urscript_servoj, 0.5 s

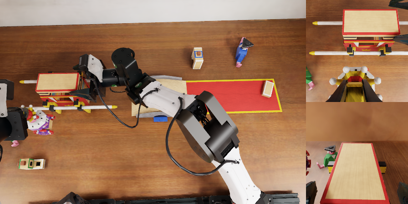R joints 42 137 97 31 -48 -8, 385 262 182, 1 99 -11, 100 -1 0, 86. L joints 35 62 70 -64 21 29, 251 354 274, 62 0 -79, 0 -100 0, 16. Camera 66 30 793, 36 -1 -93, -3 -100 0
servoj([0.7314, 2.3918, 1.6966, 0.5367, -0.8311, -0.1350]) # right
rq_move(20) # right
servoj([0.6109, 1.0772, 1.2156, -1.1118, 0.3744, 0.5107]) # left
rq_move(212) # left

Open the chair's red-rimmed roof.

servoj([0.7326, 2.3934, 1.6969, 0.5212, -0.8302, -0.1299]) # right
rq_move(22) # right
rq_move(255) # left
